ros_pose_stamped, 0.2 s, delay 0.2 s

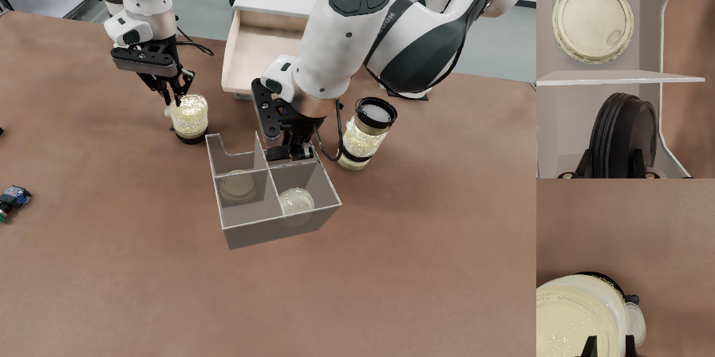R 391 -255 118, -1 0 -100, 0 -100 0, 24. L 523 56 131, -22 -8 -97, -91 -34 23, 33. Camera 932 5 567, -59 2 -81, -9 99 9
right_pose: {position: {x: 0.3912, y: -0.2546, z: 0.1182}, orientation: {x: 1.000, y: 0.001, z: -0.005, w: 0.001}}
right_gripper: {position: 0.0243}
left_pose: {position: {x: 0.5232, y: 0.0561, z: 0.1312}, orientation: {x: 0.817, y: -0.565, z: -0.066, w: 0.095}}
left_gripper: {position: 0.0327}

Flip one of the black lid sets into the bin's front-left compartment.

right_pose: {position: {x: 0.3942, y: -0.2564, z: 0.1154}, orientation: {x: 1.000, y: 0.009, z: 0.001, w: -0.001}}
right_gripper: {position: 0.0000}
left_pose: {position: {x: 0.5288, y: 0.0505, z: 0.1214}, orientation: {x: 0.815, y: -0.570, z: -0.060, w: 0.084}}
left_gripper: {position: 0.0000}
